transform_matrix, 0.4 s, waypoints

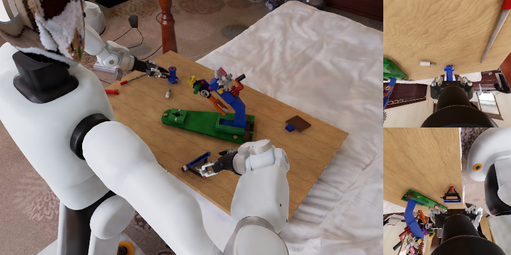R 321 -195 202, 11 74 -66, -99 15 0, 100. L 620 317 150, 77 -39 -51, 46 89 0, 43. Camera -198 -616 1003, 52 49 -70, 69 -72 0
right matrix: -0.100 -0.989 0.112 0.321 -0.657 0.150 0.739 -0.195 -0.747 0.000 -0.664 0.202; gripper: 0.100
left matrix: -0.449 0.455 0.769 0.620 0.233 0.890 -0.391 0.317 -0.863 0.003 -0.505 0.150; gripper: 0.043

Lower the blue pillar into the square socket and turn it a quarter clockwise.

right matrix: -0.100 -0.989 0.111 0.321 -0.657 0.150 0.739 -0.195 -0.747 0.001 -0.664 0.202; gripper: 0.101
left matrix: -0.455 0.459 0.763 0.647 0.233 0.888 -0.396 0.304 -0.859 -0.003 -0.511 0.135; gripper: 0.042
